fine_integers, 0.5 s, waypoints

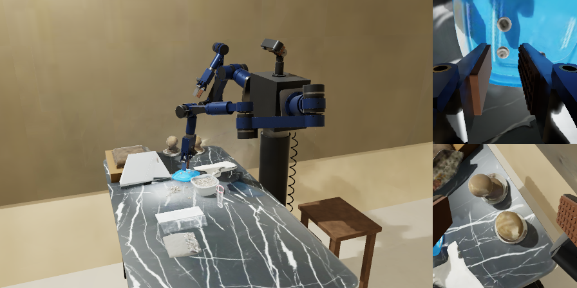R 233 -503 325, 55 1 -83, -51 -78 -35, 74. L 413 -118 42, 12 -12 -99, 68 73 -1, 20. Camera 894 1678 847, -32 -88 -34, -94 34 0
23258,-50336,32547,-26725,9275,-8040,7448,41340,-11760,4226,10943,27795,-1048,2046

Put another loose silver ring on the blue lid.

23254,-50325,32546,-26727,9266,-8038,7448,45122,2834,4911,10972,28075,-798,2148
